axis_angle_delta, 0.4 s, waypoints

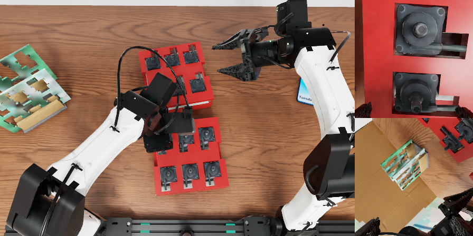R 403 -77 258, 13 87 -47, -62 -30 -72, 56. L 249 63 115, 3 -23 -97, -99 -13 0, 62. Camera 31 31 903, 32 0 -95, -1 -100 0

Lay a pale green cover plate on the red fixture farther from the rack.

right rotation: 0.68 0.64 0.35 0.1; gripper: 5.5
left position: 0.1 1.8 5.5; rotation: -0.47 -0.44 0.76 12.0; gripper: 5.2
